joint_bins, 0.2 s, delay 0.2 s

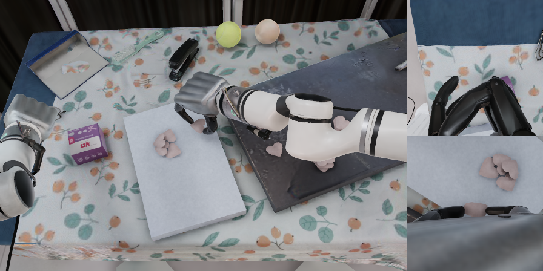R joints 65 -106 46 -73 -158 -22 44, 434 93 73, -22 18 -96, 60 80 1, 30, tips -13 96 121, -24 122 139, -27 82 85, -45 82 84, -55 84 61. L joints -74 -69 29 -117 3 74 50, 371 417 105, -13 11 -99, 99 -2 -13, 53, tips 32 86 125, 48 131 135, 39 81 78, 58 80 75, 65 81 52. Camera 21 16 740, 50 8 -86, 4 -100 -7

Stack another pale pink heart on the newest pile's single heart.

124 151 106 125 137 161 127 33 128 128 128 128 128 128 128 128 128 128 128 128 128 128 128 128 128 128 128 128 128 128 149 128 128 128 128 128 128 128 128 128 128 128 128 128 128 128
